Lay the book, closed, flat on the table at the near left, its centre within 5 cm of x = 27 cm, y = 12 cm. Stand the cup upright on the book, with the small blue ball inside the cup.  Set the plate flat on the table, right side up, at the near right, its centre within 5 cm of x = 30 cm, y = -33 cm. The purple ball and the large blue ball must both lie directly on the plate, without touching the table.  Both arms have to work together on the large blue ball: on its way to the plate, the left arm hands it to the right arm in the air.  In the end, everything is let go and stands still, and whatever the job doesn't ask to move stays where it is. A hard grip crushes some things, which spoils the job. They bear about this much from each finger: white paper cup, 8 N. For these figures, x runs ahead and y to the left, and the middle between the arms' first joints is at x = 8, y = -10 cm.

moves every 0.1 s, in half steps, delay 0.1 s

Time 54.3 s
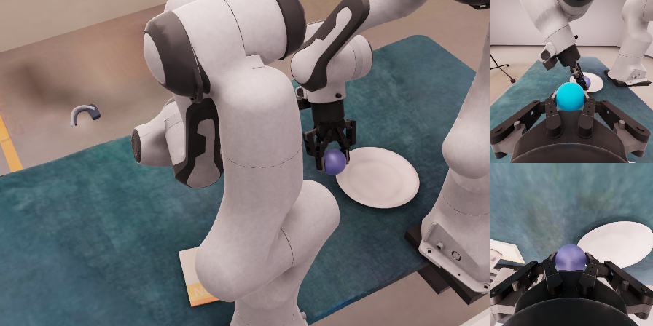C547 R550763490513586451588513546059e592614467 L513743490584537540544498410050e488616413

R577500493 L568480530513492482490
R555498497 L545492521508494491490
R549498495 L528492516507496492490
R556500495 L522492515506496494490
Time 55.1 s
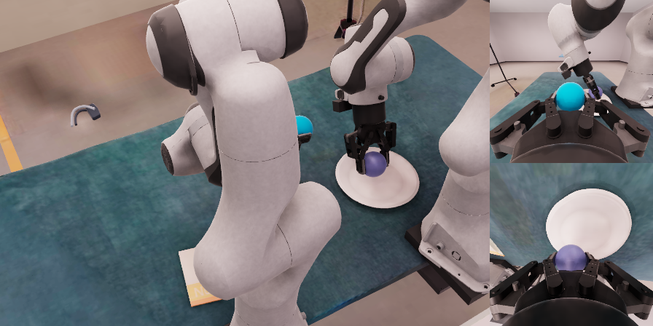C547 R573763488513586451588513546059e603611461 L528738497586520547548499412050e488617417

R564508493
R540522498
R513538498
R504546498
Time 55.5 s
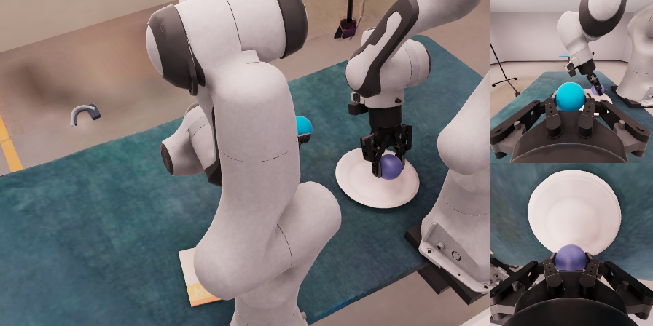C547 R582765487513587452588513546059e604611461 L528738497586520548549500413050e488617417

R501542498
R496520502
R496512500
R498502499499500502521
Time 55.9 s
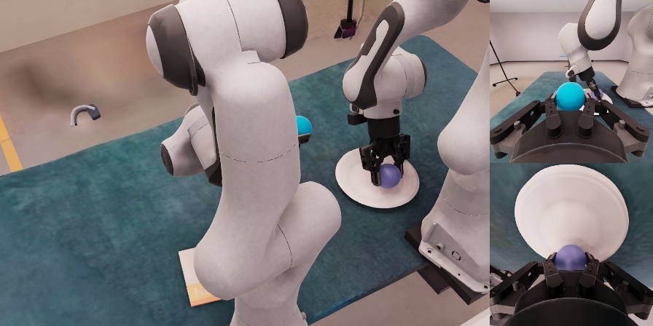C547 R583772487513586451588513546059e599613469 L528738497585520548549500413050e488617417

R499502497499500502521
R498488503500500500521
R498478508500500500514
R496458516500500500505
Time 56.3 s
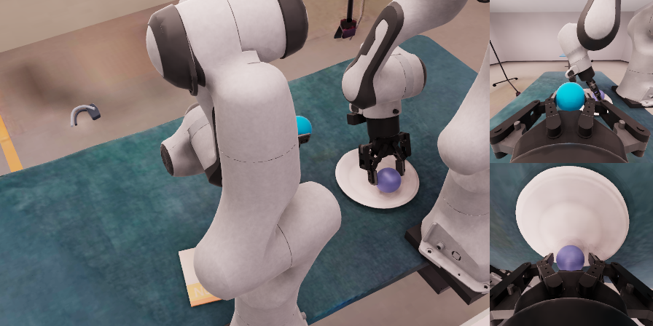C547 R582771488513586451587513547077e599613468 L528738497585520548549500413050e488617417

R496452519
R499454518
R499466513
R501478507
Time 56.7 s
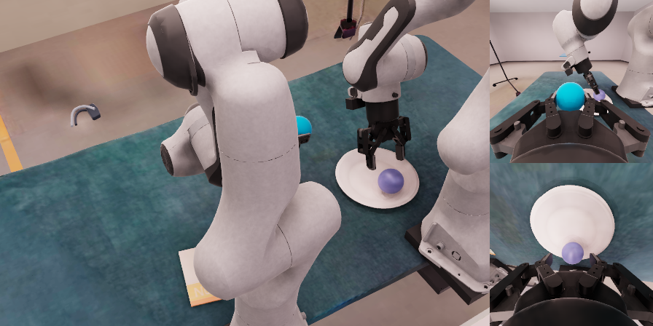C547 R581763492513586451587513547080e605611462 L528738497585520548549500413050e488617417

R499482506
R500482504
R500484504
R500486504
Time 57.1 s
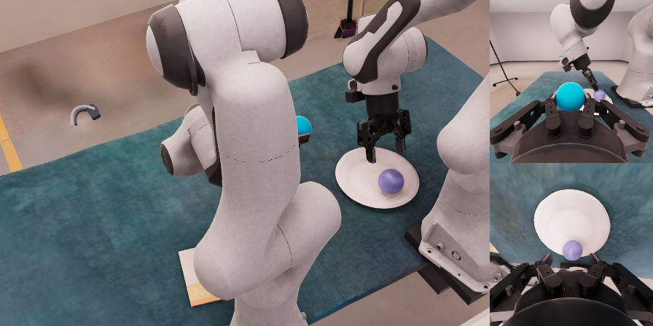C547 R581759493513586451587513547080e607610459 L528738497585520548549500413050e488617417

R500486504
R500484504
R501486503
R502494501
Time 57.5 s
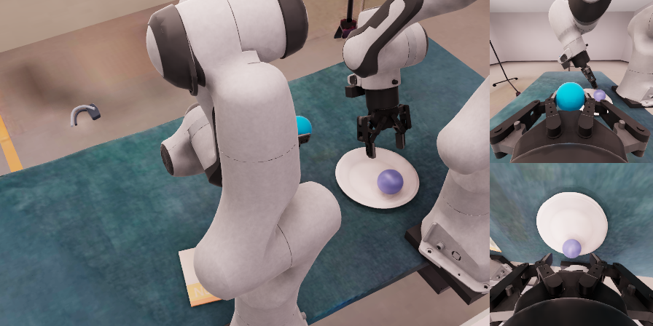C547 R581756494513586451587513547080e608610457 L528738497585520548549500413050e488617417

hold
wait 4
R480486503501502510505
R459472507504506521505
R438456508506508531500
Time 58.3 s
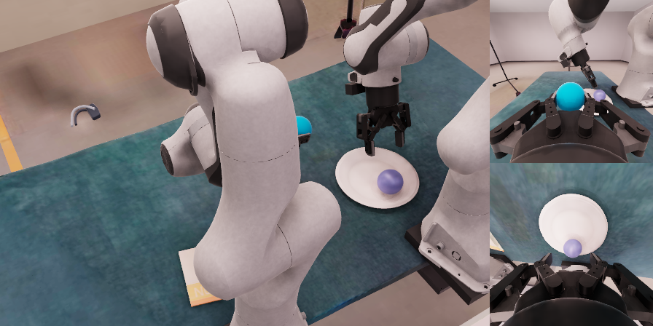C547 R578754495509587452587516546083e610610455 L528738497585520548549500413050e488617417

R434452506504508534500
R430452506504508534500
R431452509504508534500
R431450509504508534500
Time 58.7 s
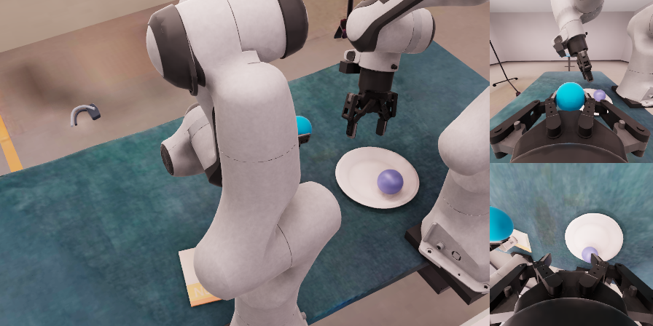C547 R565745498486588456584535542085e616609447 L528738497585520548549500413050e488617417

R431450509505510535500
R430452511505510535500
R431452509505508535500
R431454509504508534500
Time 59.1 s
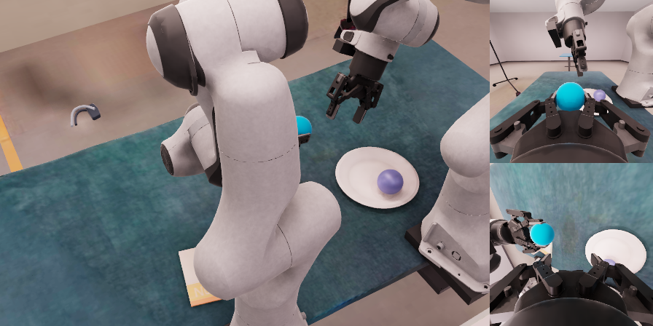C547 R551734500461583460575553539085e622610442 L528738497585520548549500413050e488617417

R430452513506510533500
R445462508504506525500
R463474504504504518500
R485490503501502510500
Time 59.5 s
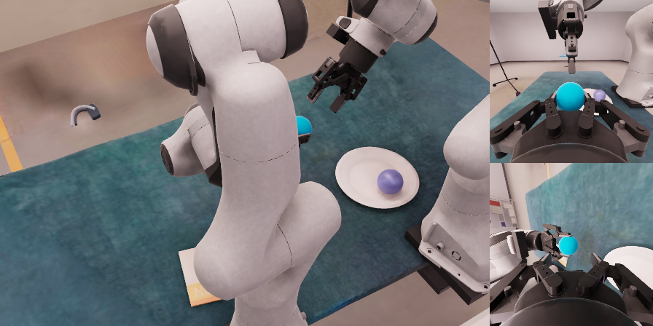C547 R539726502443575465565566537085e626611441 L528738497585520548549500413050e488617417

R494496503
hold
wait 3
R493508496
R488514493
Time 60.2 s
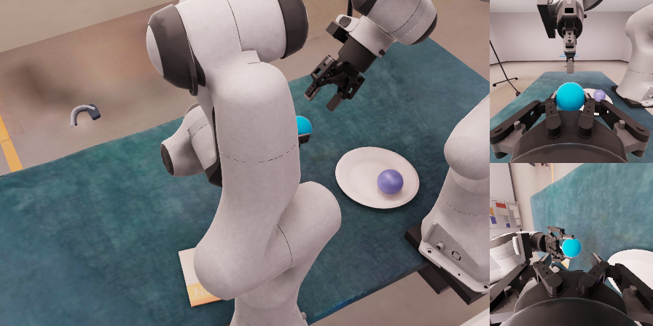C547 R537725502441573466563568537085e625611441 L528738497585520548549500413050e488617417

R476534486
R468544484
R475536488
R480526491
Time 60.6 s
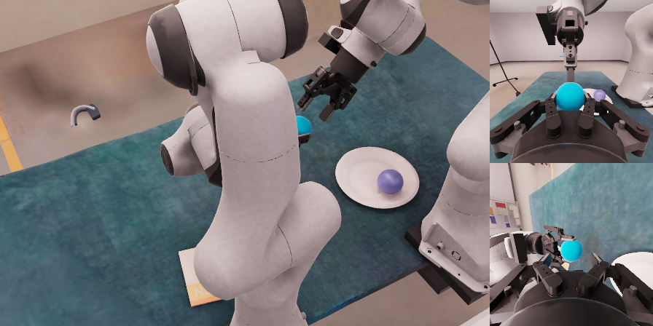C547 R532732499441573466563568537085e621610445 L528738497585520548549500413050e488617417

R482516495
R481524489
R485520494
R488512498
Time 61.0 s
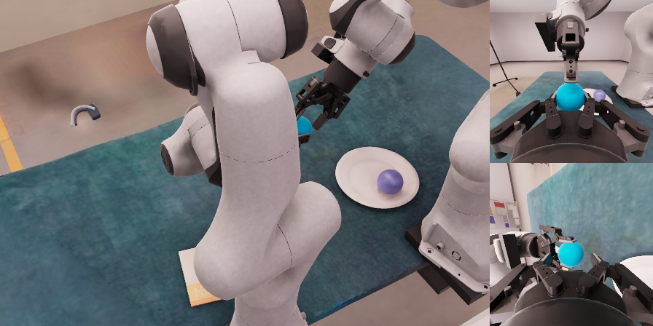C547 R529736497441573466563568537085e617609449 L528738497585520548549500413050e488617417

R490510497
R490514494
R489512496
R492506498
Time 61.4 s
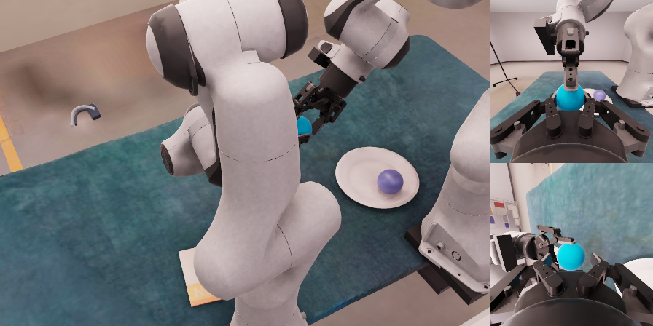C547 R527738496441573466563568537085e614609451 L528738497585520548549500413050e488617417

R492508498500500500460
R492510498500500500460
R492508498500500500460
R496502500500500500460
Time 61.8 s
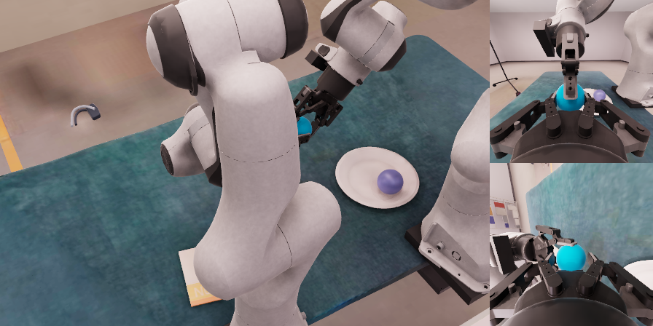C547 R526740496441573466563568537067e612609452 L528738497585520548549500413050e488617417

R500498500500500500460
R500500500500500500460
R498500499498500499460
R498500499498500499460
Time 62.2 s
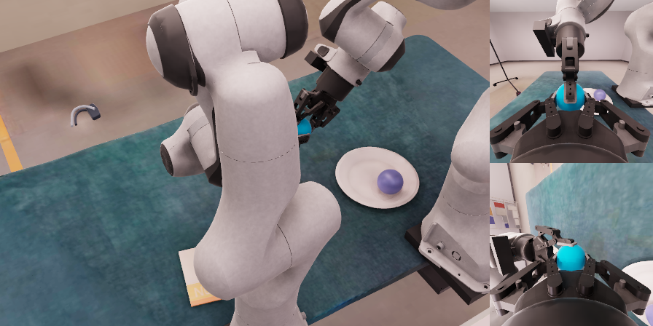C547 R526740496441573466563568537049e612609452 L528738497585521548549500413050e488617417

R498500499498500499460
L502498501500500500535
R498500499 L502498501500500500535
R502498501 L498496499500500500535
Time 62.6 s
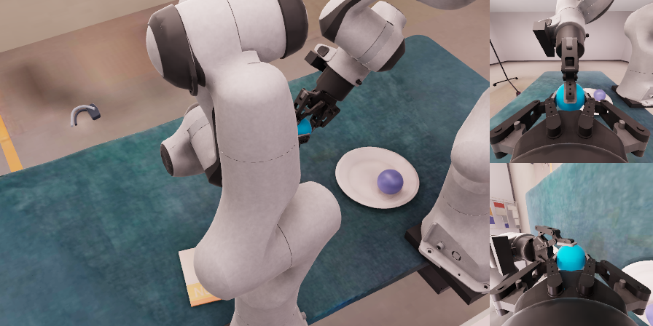C547 R526740496441573466563568537049e612609452 L528738497585520548549500413054e488617417

R507496504 L490500497500500500527
R534484517 L466496483499500502518
R554472526501498498490 L446492469500500500508
R557472525 L446490469
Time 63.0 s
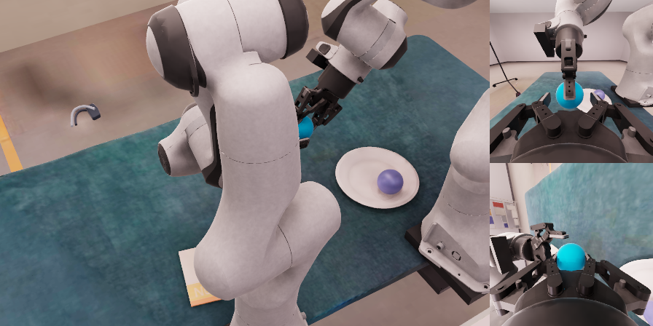C547 R529738498441574466564568537049e613609451 L525737496585520548549500413085e488617415

R553504512499496490490 L456480473
R555534504499494481490 L461470476
R566544510501494478490 L451458472
R540520511501498489490 L466476479
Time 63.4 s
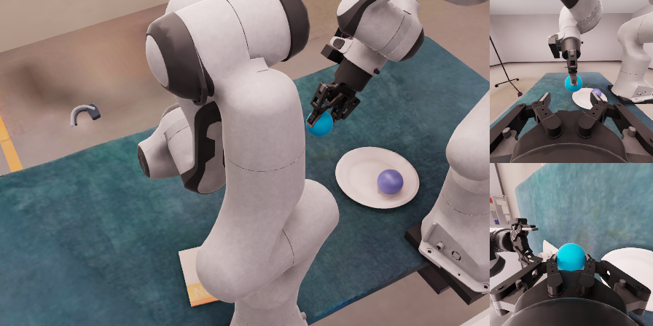C547 R540740501449578464568562539049e617610450 L516731491585520548549500413085e489614409

R538524506500496488490 L482486487
R546534503500494484490 L490484494
R565548507499494477490 L482472492
R543528509501496487490 L484478491
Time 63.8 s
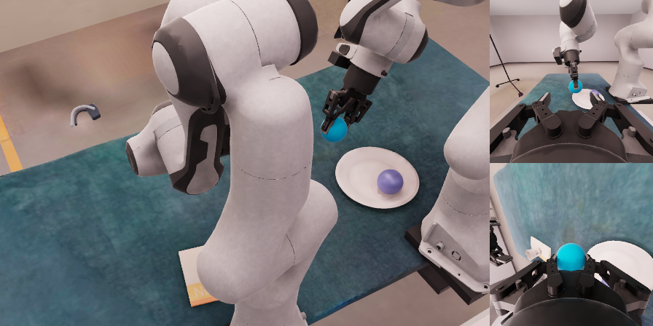C547 R550746502459583463573554541049e614610452 L512727488586519548549500413085e492613404

R541526505501494487490 L492496493
R549532507500494484490 L498506496
R567546508498494478490 L496504500
R543530509501496487490 L496504500
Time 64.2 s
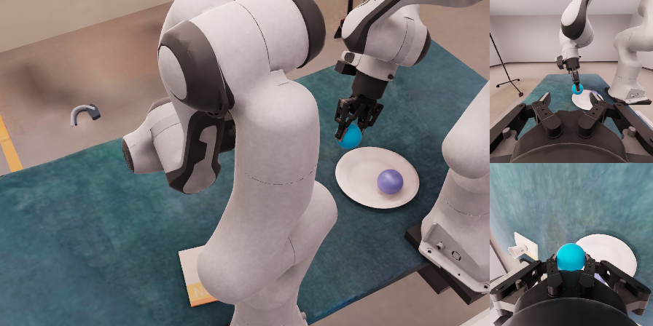C547 R560753503471587461578545544049e611610456 L511724488586520548549500413085e493612402

R538528506501496487490 L496504500
R545536502502496485490 L496504500
R554546503500494484490
R539546497500496491490
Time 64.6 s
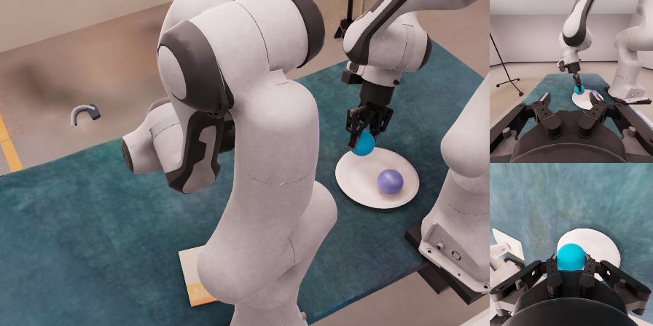C547 R569761504482590460581537546049e607611461 L511725488585520548549500413085e493612402

R525542489
R516542488
R508538491
R499522497
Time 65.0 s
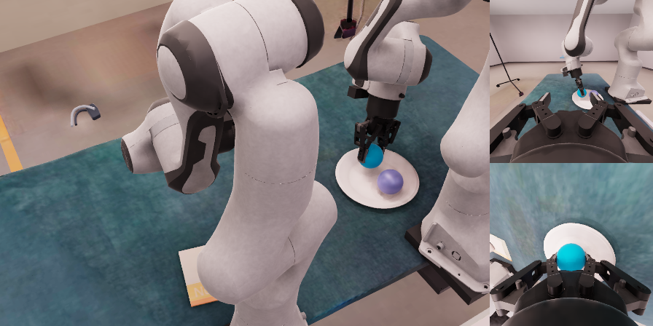C547 R574769502485590460581534547049e601613468 L511725488585520548549500413085e493612402

R498514499
R501504503501500498531
R501500503501500498531
R502486505500500500531
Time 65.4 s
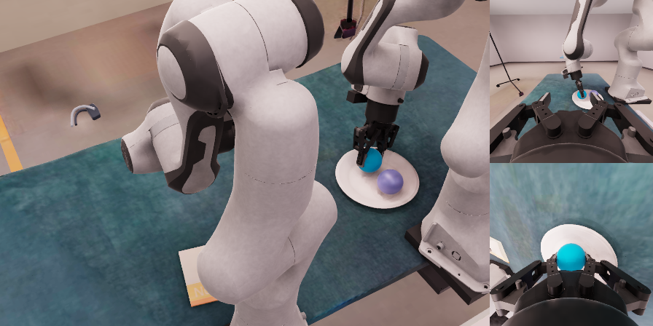C547 R574772502485590460581534547053e599614470 L511725488585520548549500413085e493612402

R505472507500500500524
R511448518500500500514
R512432523500500500505
R513438521
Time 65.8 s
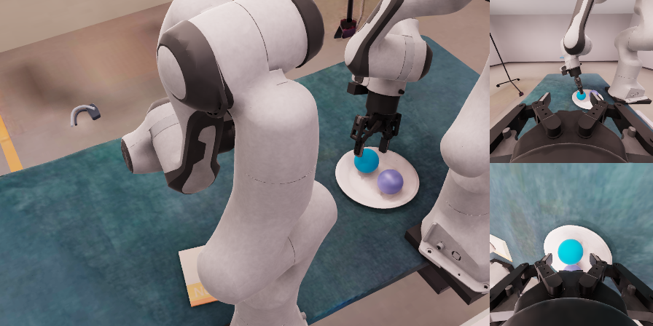C547 R574765505486591460581534547080e604612466 L511725488585520548549500413085e493612402

R511442520
R511448518
R509448517
R509458512
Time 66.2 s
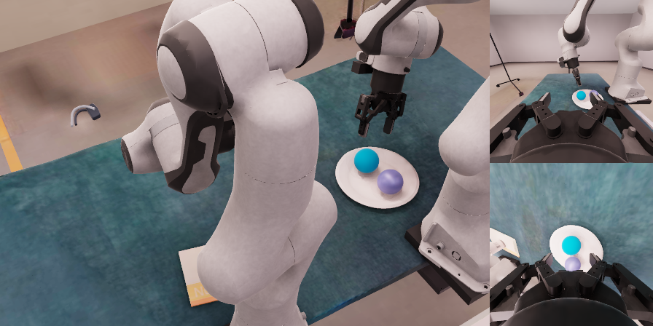C547 R576753509486591460581534547080e612610458 L511725488585520548549500413085e493612402

R509472508
R507486504
R504484505
R506484506
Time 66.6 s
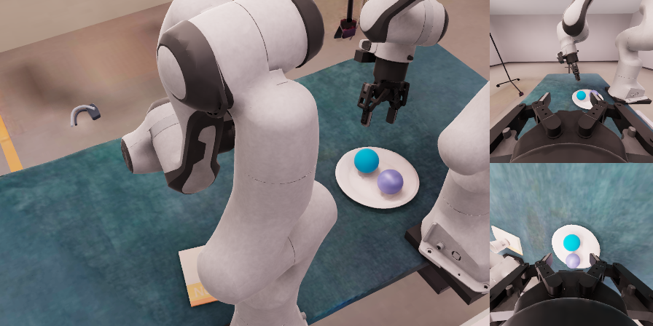C547 R577748511486590460581534547080e615610454 L511725488585520548549500413085e493612402

R506480506
R507482504
R505486503
R504486505
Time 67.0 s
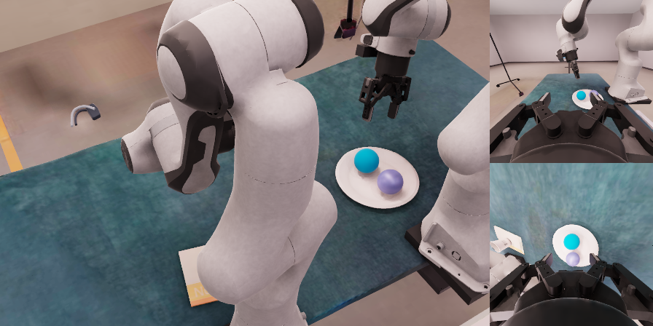C547 R577745512486590460581534547080e616610452 L511725488585520548549500413085e493612402

R505486503
R504490500
R503496499
hold
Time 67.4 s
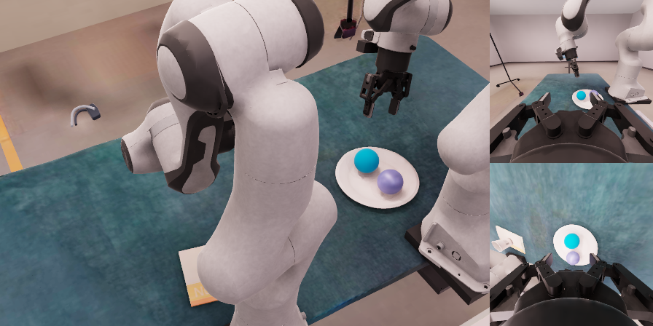C547 R577743513486590460581534547080e617610451 L511725488585520548549500413085e493612402

hold
hold
hold
hold
